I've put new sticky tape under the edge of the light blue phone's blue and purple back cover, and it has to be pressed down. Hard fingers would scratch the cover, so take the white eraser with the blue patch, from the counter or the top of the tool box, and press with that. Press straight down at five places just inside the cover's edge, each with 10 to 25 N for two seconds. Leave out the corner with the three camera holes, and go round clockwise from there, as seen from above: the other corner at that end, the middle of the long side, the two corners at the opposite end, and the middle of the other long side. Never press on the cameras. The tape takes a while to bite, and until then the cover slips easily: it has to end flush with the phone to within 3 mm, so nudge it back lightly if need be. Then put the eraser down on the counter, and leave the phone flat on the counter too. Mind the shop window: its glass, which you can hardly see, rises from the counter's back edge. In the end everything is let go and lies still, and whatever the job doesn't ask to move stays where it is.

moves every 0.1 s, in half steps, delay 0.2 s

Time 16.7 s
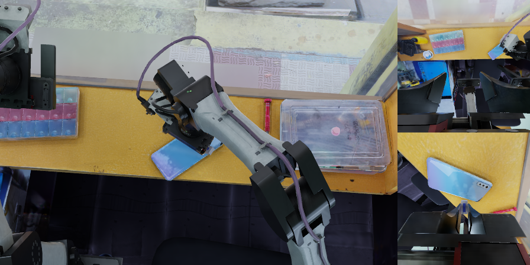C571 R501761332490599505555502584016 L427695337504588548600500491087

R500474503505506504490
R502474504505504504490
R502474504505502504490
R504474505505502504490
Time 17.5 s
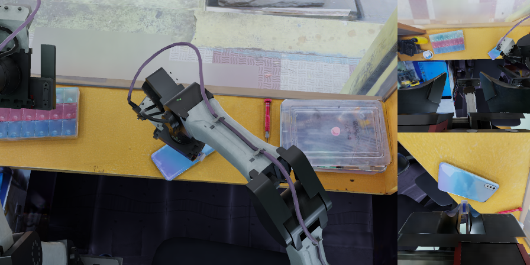C571 R497760329490599505556501583016 L427695337504588548600500491087

R500530507
R496530509
R496530509
R497528508
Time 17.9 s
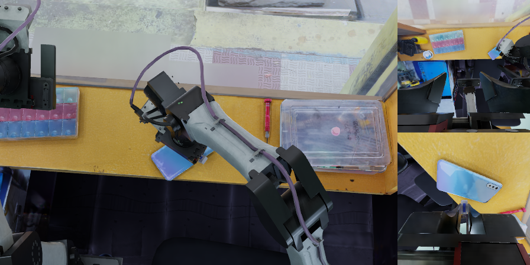C571 R498762328490599505557501582016 L427695337504588548600500491087

R497530508
R498534506
R498536506
R499534504
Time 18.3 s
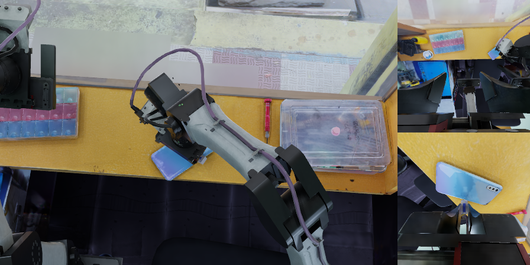C571 R498764329489599506557501582016 L427695337504588548600500491087

R499532504
R500530503
R500530503
R502528501
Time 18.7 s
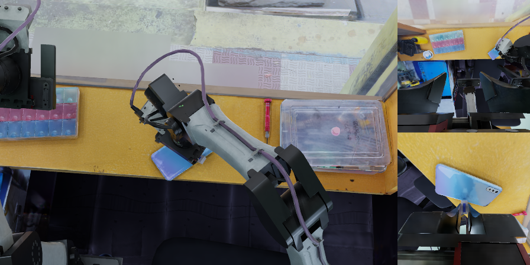C571 R497765329488599507557501582016 L427695337504588548600500491087

R503528502
R503526500
R503522500
R500512500
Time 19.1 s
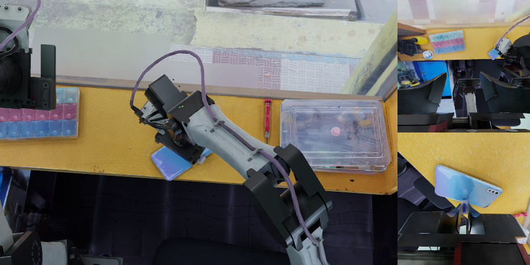C571 R497767329488599507557501582016 L427695337504588548600500491087

R500510500
R500510500
R500510500
R500510500
R500510500
R500510500
R500510500
R500510500
R500510500
R500510500
R499514502
R497520500502500501490
R497522500
R499526502
R499526502
R499526502
R499526502
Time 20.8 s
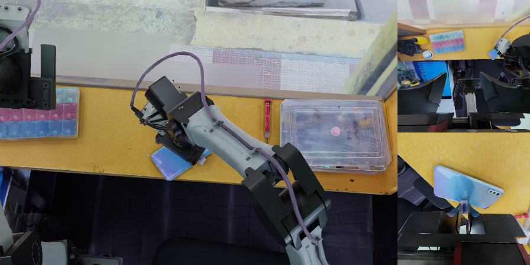C571 R497767329488599507557501582016 L427695337504588548600500491087

R499526502
R499526502
R499526502
R499526502
R499524502
R499524502
R499524502
R499526502
R499524502
R499524502
R499524502
R499524502
R499524502
R499524502
R499524502
R499524502
R499524502
R499492502
R502458501498500499490
R502438501
R499420502
R479430482
R463446460
R446460442
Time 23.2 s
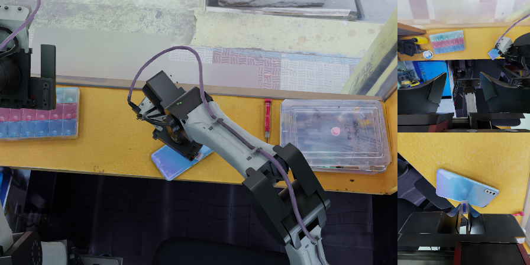C571 R496763331487599508557500582016 L427695337504588548600500491087

R434466435
R438468443
R465470464
R489468482
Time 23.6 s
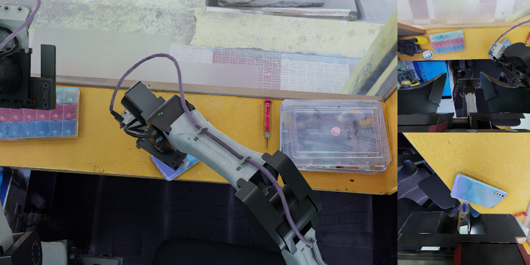C571 R487761324487599508555501583016 L427695337504588548600500491087

R503466490
R505466494
R505466494
R503466492
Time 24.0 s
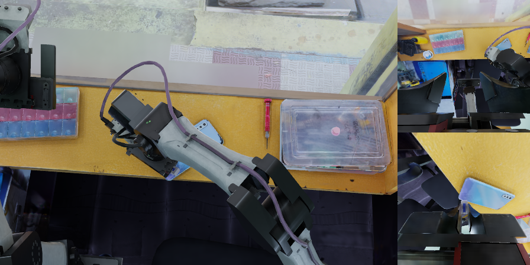C571 R483762321488599507557501582016 L427695337504588548600500491087

R503488492
R503508492
R503522492
R503526492
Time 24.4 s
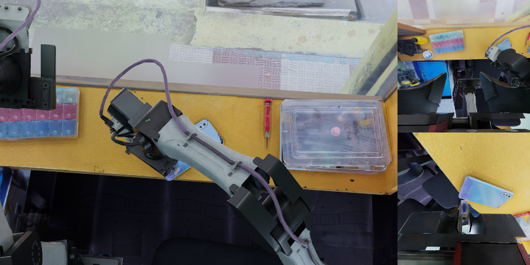C571 R483760322489599507557501582016 L427695337504588548600500491087

R501530496
R494528501
R493530502
R493526502
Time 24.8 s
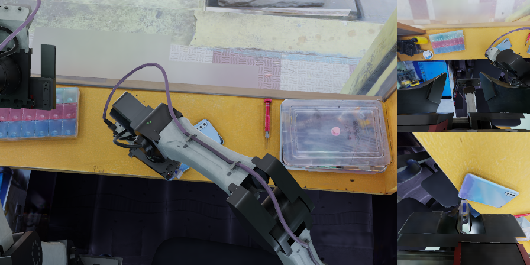C571 R485763320490599506558501582016 L427695337504588548600500491087

R494530501
R494532501
R494534501
R494528501
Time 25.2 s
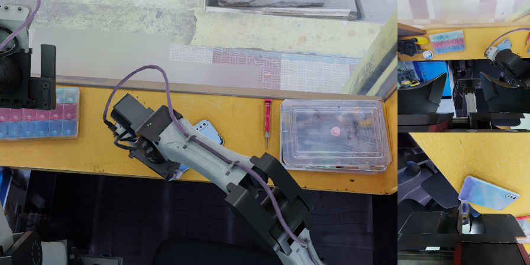C571 R484764320490599506558501582016 L427695337504588548600500491087

R496522499
R496516499
R496514499
R497514498
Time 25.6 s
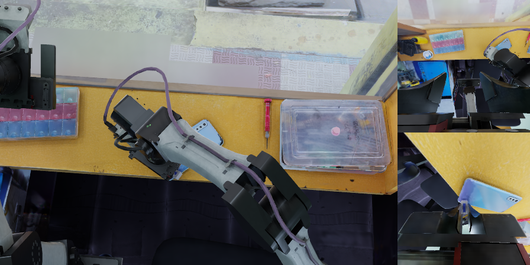C571 R484766321490599506558501582016 L427695337504588548600500491087

R497514498
R497512498
R498512499
R498512499
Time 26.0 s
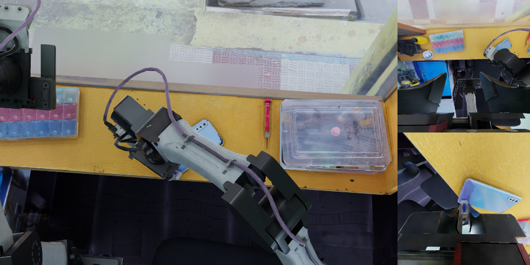C571 R484767321490599507558501582016 L427695337504588548600500491087

R498512499
R498512499
R498512499
R498512499
R498512499
R498512499
R498512499
R498484499
R500456500
R500438500
R499420502
R499430492
R503446480
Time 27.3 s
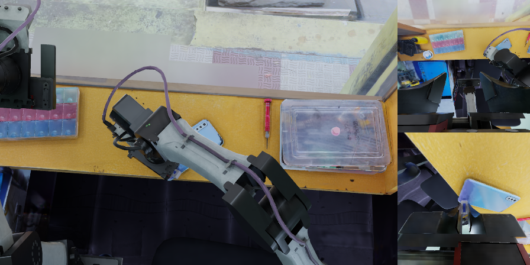C571 R483765321489599507557500582016 L427695337504588548600500491087

R507456478
R506458482
R507458488
R509458492
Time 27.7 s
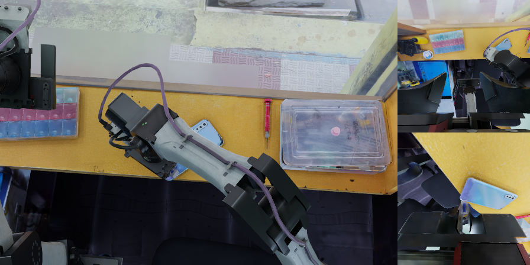C571 R483763320490599507557500582016 L427695337504588548600500491087

R509476492
R510492490
R506506492
R500512497
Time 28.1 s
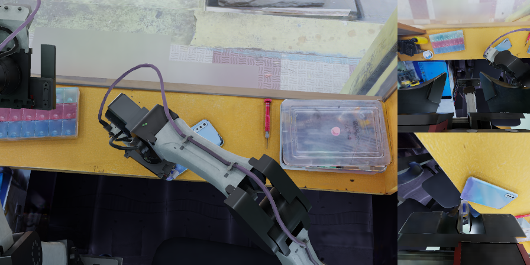C571 R483762320490599506557501582016 L427695337504588548600500491087

R491508506505500506490
R488508509507500508490
R487508508505500506490
R488506509505500506490
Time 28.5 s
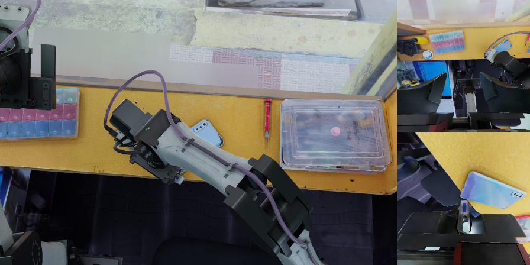C571 R485765318492600505557501582016 L427695337504588548600500491087

R488506509505500506490
R490512507504498505490
R490512507
R490512507
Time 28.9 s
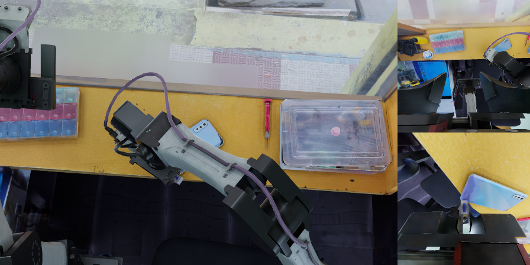C571 R485767318491599506557501582016 L427695337504588548600500491087

R490512507
R490512507
R490512507
R490512507
R490512507
R490512507
R490510507
R490512507
R490512507
R490510507
R490510507
R490510507
R494516505
R496520502502500501490
R496522502
R496526502
R496526502
R496526502
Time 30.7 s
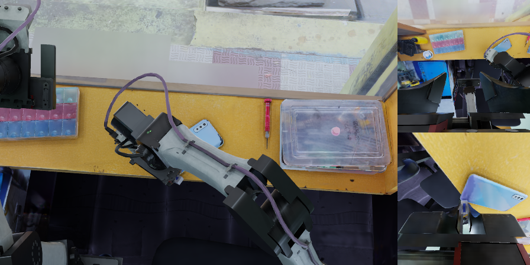C571 R485767318491599506557500582016 L427695337504588548600500491087

R496526502
R496526502
R496526502
R496526502
R496526502
R496526502
R496526502
R496526502
R496526502
R496524502
R496526502
R496526502
R496524502
R496526502
R496526502
R496526502
R496526502
R496526502
R499492502
R500458500498500499490
R500440500
R498422503
R490434517
R482452531
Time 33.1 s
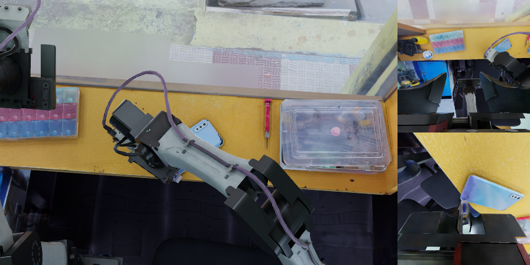C571 R484764319489599507557500582016 L427695337504588548600500491087

R470472550497500498490
R472496554494500495490
R486506542492498491490
R506500522492498491490
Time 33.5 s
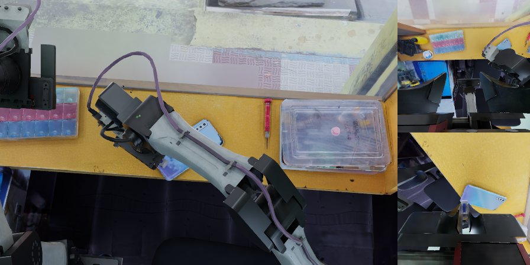C571 R476757326485598511557499582016 L427695337504588548600500491087

R520494507490498493490
R524490498490498493490
R520492500492500494490
R517492500494500495490
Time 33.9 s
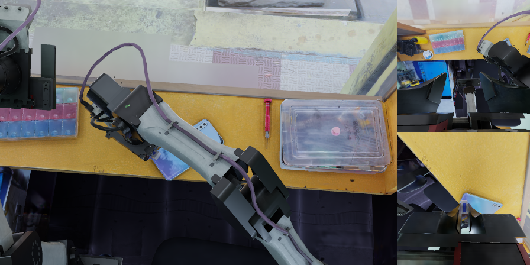C571 R473759330486599510557499582016 L427695337504588548600500491087

R517494500494500495490
R516514499494500495490
R510530497
R505540496
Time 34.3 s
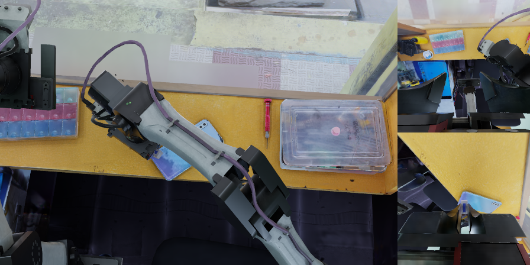C571 R474758330488599509557499582016 L427695337504588548600500491087

R504540495
R500540497
R496536502
R492534504
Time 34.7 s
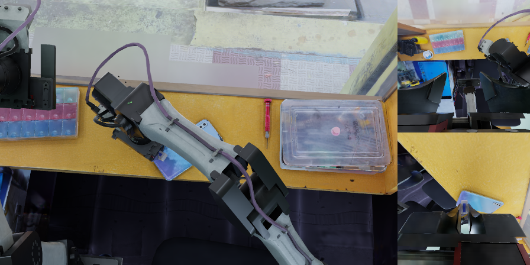C571 R476761329491599506557500582016 L427695337504588548600500491087

R492530504
R492528504
R493530502
R493530502
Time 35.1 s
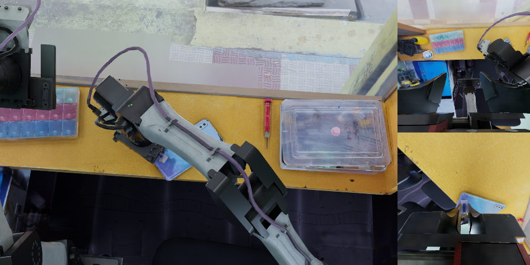C571 R476764329491599506557500582016 L427695337504588548600500491087

R493528502
R493522502
R493516502
R494514501
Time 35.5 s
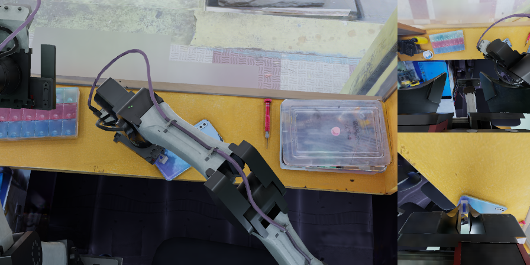C571 R476766330491599506557500582016 L427695337504588548600500491087

R496514502
R497512500
R497512500
R497512500
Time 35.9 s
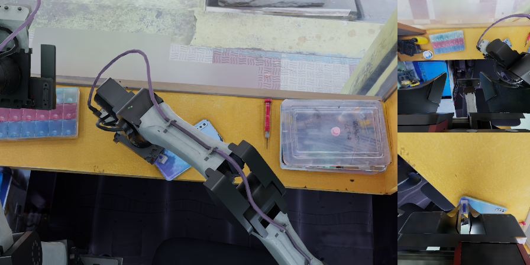C571 R476767330491599507557500582016 L427695337504588548600500491087

R497512500
R497512500
R497512500
R497512500
R497512500
R497512500
R497512500
R498518499
R501524498
R501530498
R501534498
R501532498
R501532498
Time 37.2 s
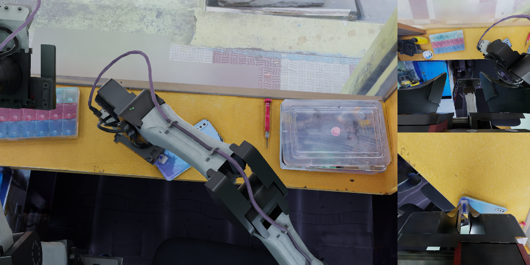C571 R476767330490599508557500582016 L427695337504588548600500491087

R501532498
R501532498
R501532498
R501532498
R501532498
R501532498
R501532498
R501532498
R501532498
R501532498
R501532498
R501532498
R501532498
R501532498
R501532498
R501532498
R501532498
R501532498
R502490497
R504448495498500496490
R504426495
R501408498
R528432509
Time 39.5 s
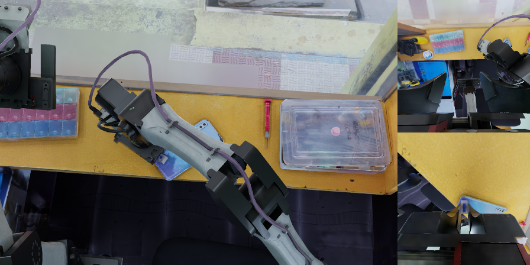C571 R476765330489599508557500582016 L427695337504588548600500491087

R558460519495500496490
R583478533494500495490
R590478543
R574468538
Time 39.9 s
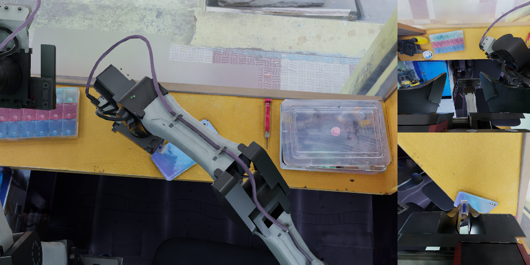C571 R478759334489599509557499582016 L427695337504588548600500491087

R541462516499494504490
R514460495501492506490
R501460486501494506490
R495458484501494506490
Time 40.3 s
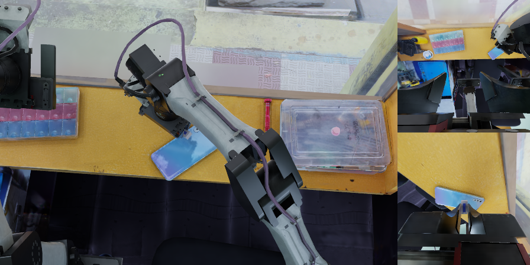C571 R490761342492599507559499581016 L427695337504588548600500491087

R492454487502496507490
R492454487502496507490
R494478488502498507490
R497504488
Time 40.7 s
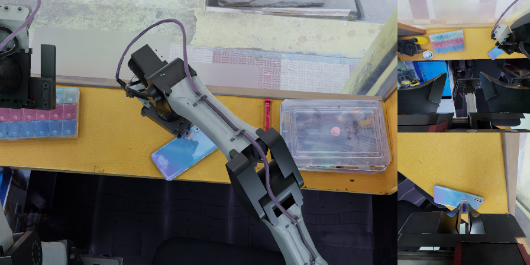C571 R491760342492599507558499581016 L427695337504588548600500491087

R497534490
R493548500
R485538506
R484536511
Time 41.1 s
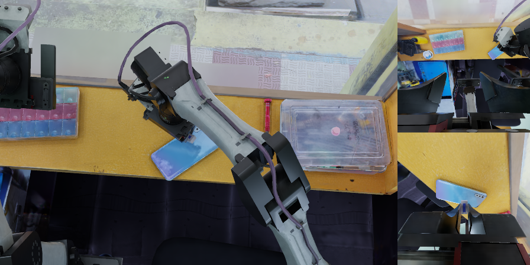C571 R492760339491599505558501582016 L427695337504588548600500491087

R484534511
R486536509
R487532508
R487534508
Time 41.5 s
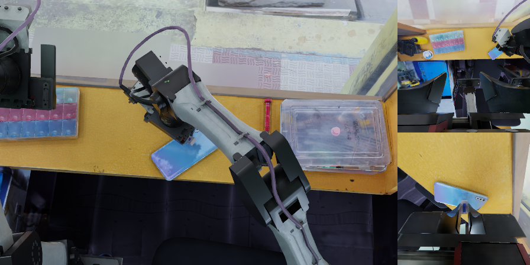C571 R492762339491599506558500582016 L427695337504588548600500491087

R487538508
R488540506
R489538504
R489536504
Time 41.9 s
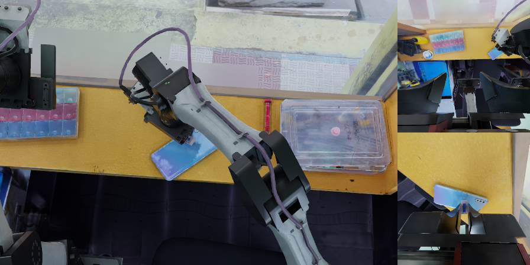C571 R491764339490599507558500582016 L427695337504588548600500491087

R489532504
R490532503
R490532503
R490532503
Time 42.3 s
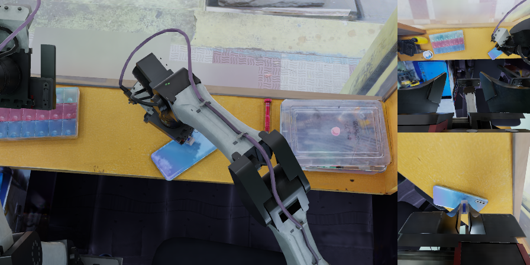C571 R491764340489599508558500582016 L427695337504588548600500491087

R493532500
R497528500
R500516500
R500510500
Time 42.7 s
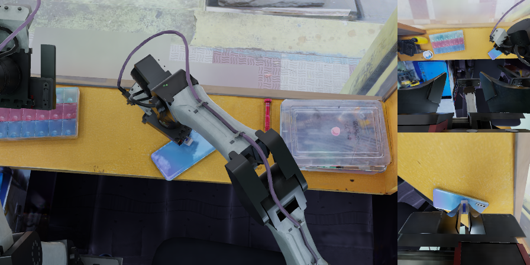C571 R490767340489599508557500582016 L427695337504588548600500491087

R500510500
R500512500
R500512500
R500512500
R500512500
R500512500
R500512500
R500510500
R500512500
R501518498500500500490
R501526498
R501530498
R501534498
R501534498
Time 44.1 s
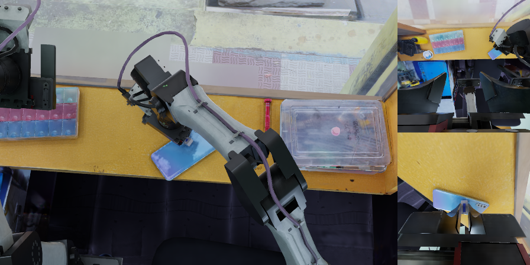C571 R490767340489599508557500582016 L427695337504588548600500491087

R501534498
R501534498
R501534498
R501534498
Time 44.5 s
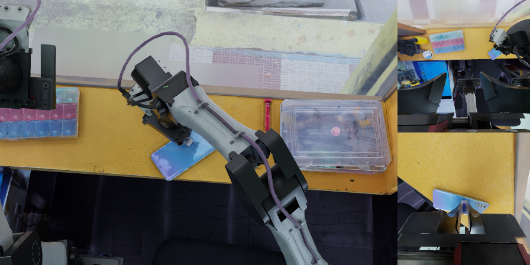C571 R490767340488599509557500582016 L427695337504588548600500491087

R501534498
R501534498
R501534498
R501534498
R501534498
R501532498
R501534498
R501532498
R501532498
R501534498
R501534498
R501534498
R501532498
R501534498
R501532498
R502492497
R502450497
R502428497
R501410498
R506428492
R514452485
R515466484
